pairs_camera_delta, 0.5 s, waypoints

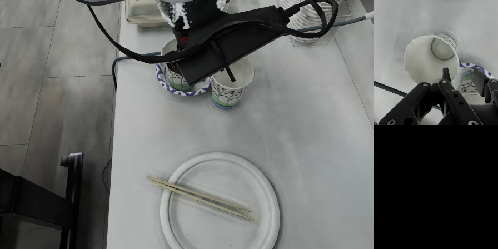R 45 -104 502, 23 32 92, -88 48 5, 37. Camera 539, 2 -45 -89

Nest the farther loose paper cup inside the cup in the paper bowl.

position x=+21 y=+14 z=+43 rotation rx=-0.6 ry=+0.8 rz=-0.1 grip=-37
